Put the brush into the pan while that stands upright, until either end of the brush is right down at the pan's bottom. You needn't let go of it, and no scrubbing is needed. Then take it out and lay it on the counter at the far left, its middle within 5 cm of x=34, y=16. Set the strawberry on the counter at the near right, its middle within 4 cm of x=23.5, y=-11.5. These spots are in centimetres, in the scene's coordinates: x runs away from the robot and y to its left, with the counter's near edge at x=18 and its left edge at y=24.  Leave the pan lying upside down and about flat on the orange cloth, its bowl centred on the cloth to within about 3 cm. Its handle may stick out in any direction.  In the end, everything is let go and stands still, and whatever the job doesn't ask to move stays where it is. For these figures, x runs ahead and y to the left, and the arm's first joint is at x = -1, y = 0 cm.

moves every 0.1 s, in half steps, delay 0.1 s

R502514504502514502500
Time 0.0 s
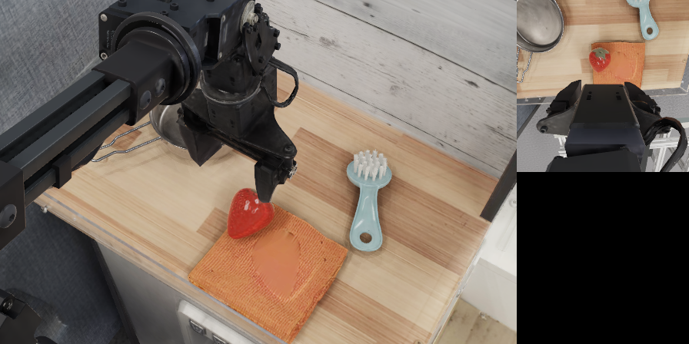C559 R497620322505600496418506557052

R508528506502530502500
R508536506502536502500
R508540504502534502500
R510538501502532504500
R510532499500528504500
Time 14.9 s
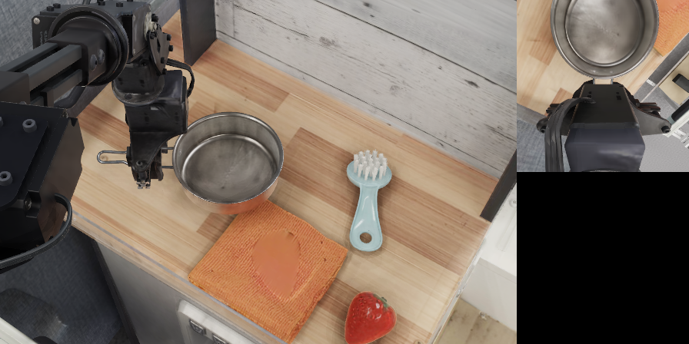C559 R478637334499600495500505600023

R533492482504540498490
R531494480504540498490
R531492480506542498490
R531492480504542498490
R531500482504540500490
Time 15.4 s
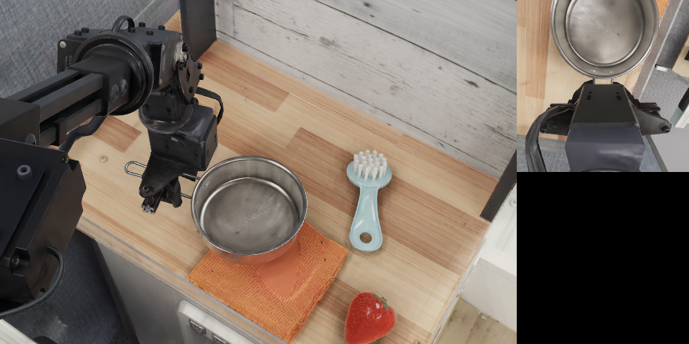C559 R484637328499600496535505594023

R529508484504536500490
R521506489502524500490
R514506499504512500490
R510510505504506498490
R508512504502506498490
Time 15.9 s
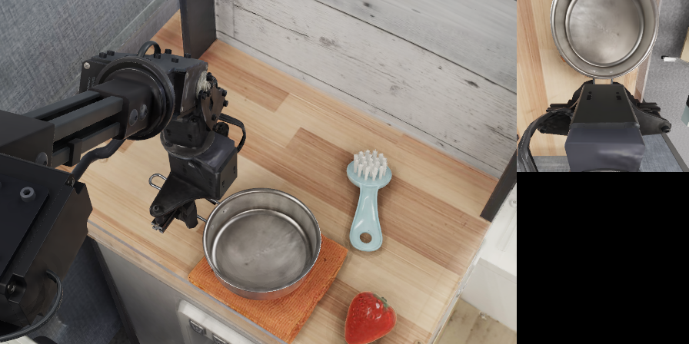C559 R487639325499600497551503586023

R506512504
R506512504
R506512504
R508512504
R508506504
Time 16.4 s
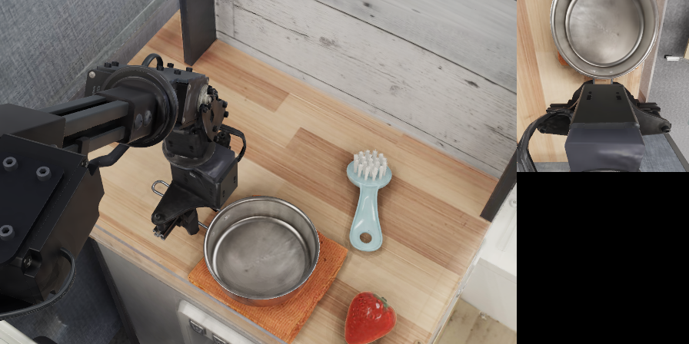C559 R488643325499600498552502585023

R506500504502504500520
R506500502502504500520
R506500502502504500516
R506498504
R506498506
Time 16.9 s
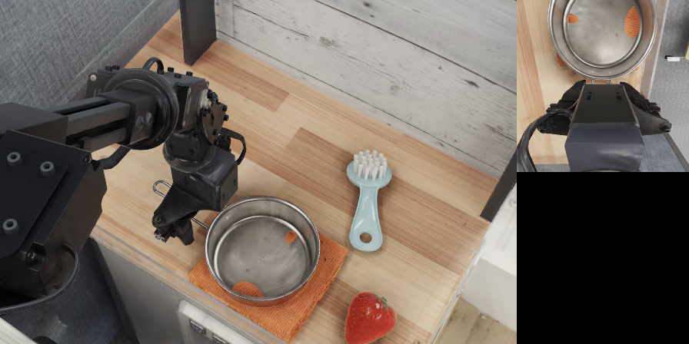C559 R488643325499600498552502585041

R506498504
R504498504
hold
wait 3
R500472500
R500446500
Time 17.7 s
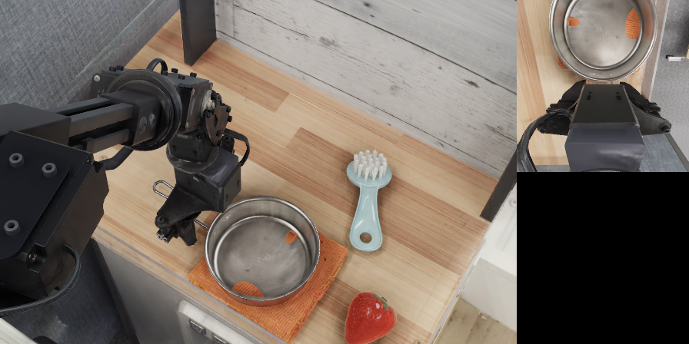C559 R488643325499600498553502585041

R514434505500510500495
R529432508504522498495
R540460506502532500500
R544482505502534500500
R548496503500538500500
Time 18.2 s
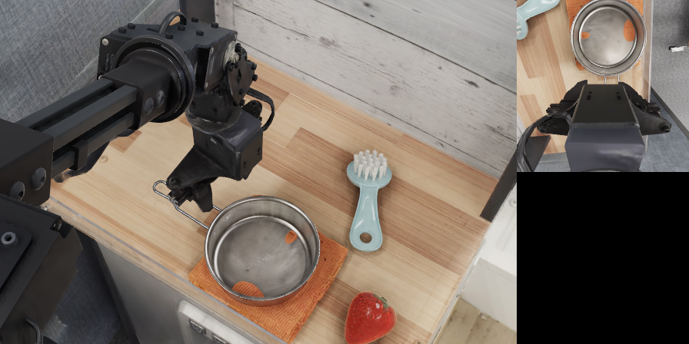C559 R494631326500600500566500575037

R546500503498538500500
R546502503498536500500
R546502503498536500500
R546502501498538502500
R546502503500538502500
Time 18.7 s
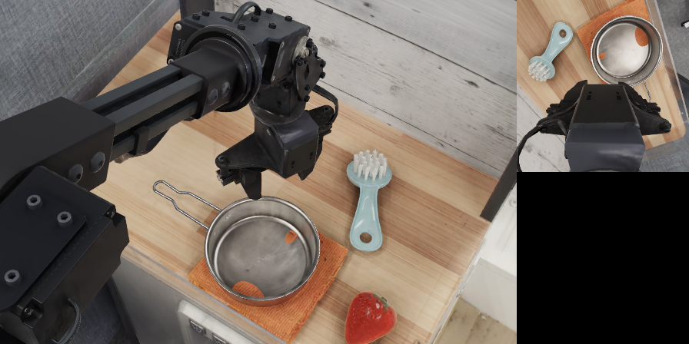C559 R506631327500600500588500547037

R546502501498536500500
R546502501498536500500
R546502503498536502500
R546502503498536502500
R544504503498534500500
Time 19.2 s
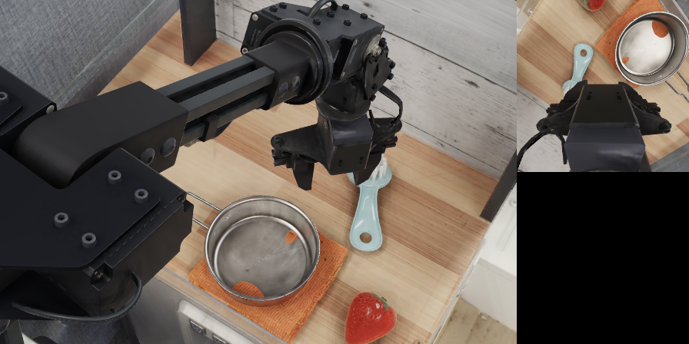C559 R518631328500600500599500515037

R536506502500530500500
R528506500500522502500
R516510501498512502500
R508514502
R502516500498502500500
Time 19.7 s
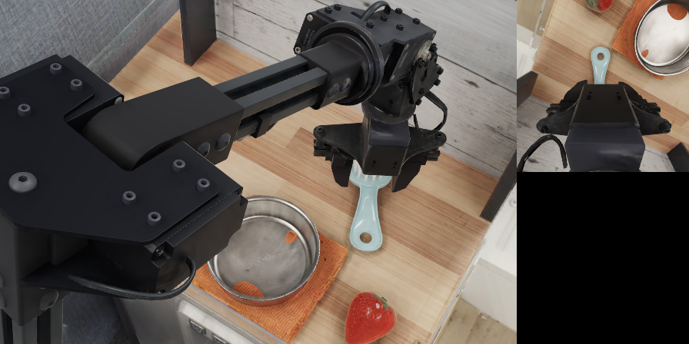C559 R525634329499600499600501495037

R502514502
R502514500500502500500
R502516500500504500500
R504514500
R500510498
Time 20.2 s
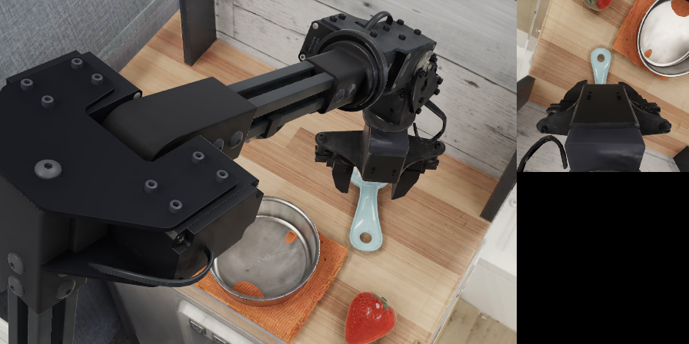C559 R526637329499600499600501492037

hold
hold
hold
R498518500
R498534498
R496538496
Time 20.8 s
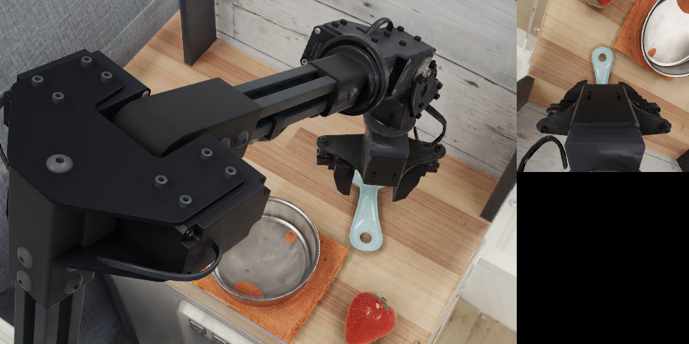C559 R526639329500600500600500492037

R496524496
R496518498
R498518498
R498518498
R496516498
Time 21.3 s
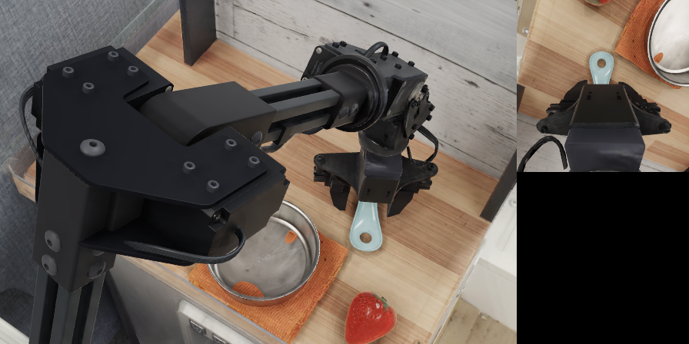C559 R526645329499600499600501492037

R496516498
R498518498
R498516500
R496510498498500502463
R498502500500500502463
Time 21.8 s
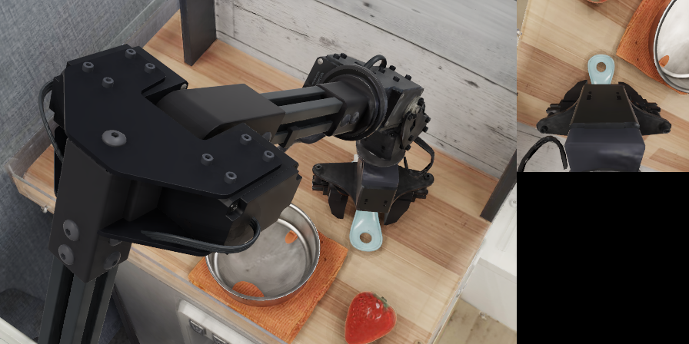C559 R526648329499600499600501491030

R500500498500500500478
R498500498498500500479
R498502498500500502479
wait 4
R498474498
R500446500
R489432491490496499490
R481418485484490497490
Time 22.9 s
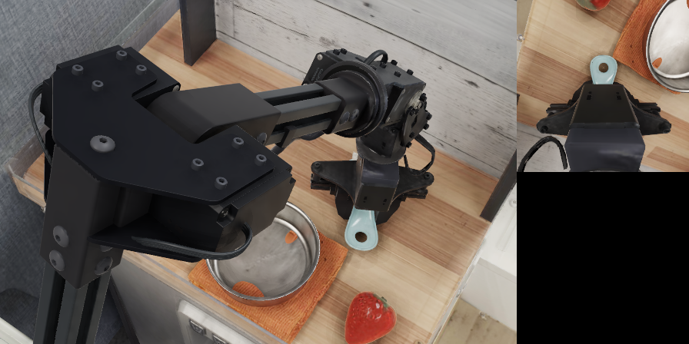C559 R525645327497600496600503491022

R471438482480484493490
R461464480476482493490
R451478479470480496490
R448484473468480496490
R448484473468480498490
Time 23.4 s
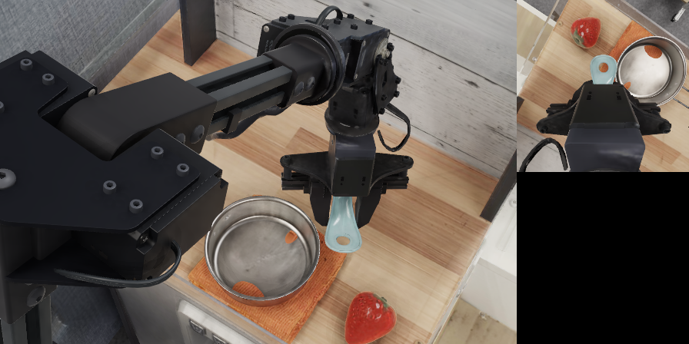C559 R517634319501596473600500502022

R448484473468480498490
R450486473470480496490
R452486471470478496490
R469490486482486497490
R482510495490492499490
